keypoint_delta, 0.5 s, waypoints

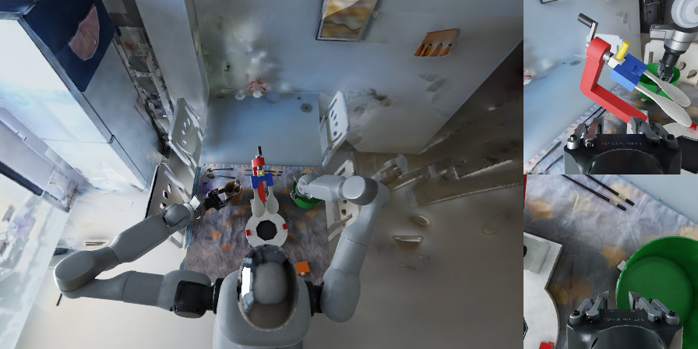R 218 1337 639, -5 96 27, 87 -9 49, 31. L -119 1135 552, 62 50 60, 62 15 -77, 41. Camera 1425, 2 87 50, 100 -2 0

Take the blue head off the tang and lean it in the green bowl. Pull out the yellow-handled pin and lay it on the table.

R497415482483496509491497513 L529491526511494489519477501
